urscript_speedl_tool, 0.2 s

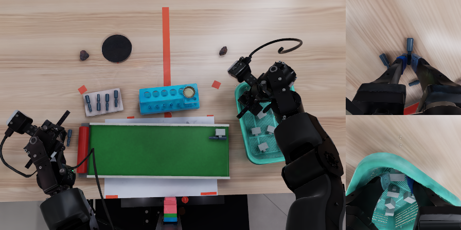R 225 836 183, -1 100 0, 69 0 73, 30. L -317 844 85, -29 94 20, 56 0 83, 7. Camera 856, 1 99 17, 100 -1 0

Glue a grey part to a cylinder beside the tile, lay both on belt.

speedl(in_tool([0.001, 0.002, 0.006, 0.02, 0.01, 0.02]), a=5) # right
rq_move(219) # right
speedl(in_tool([0.006, 0.006, -0.001, -0.01, 0.02, 0.02]), a=5) # left
rq_move(255) # left
